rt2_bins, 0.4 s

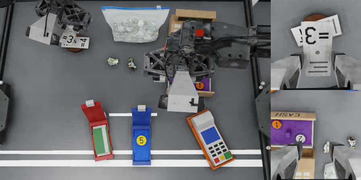R 59 -103 191, 0 1 -100, 3 100 1, 37. L 253 189 91, 2 1 -100, 34 94 1, 39. Camera -158 -16 826, 28 1 -96, 0 -100 -1

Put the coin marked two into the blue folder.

0 159 109 123 127 128 125 110 128 127 128 128 128 128 255
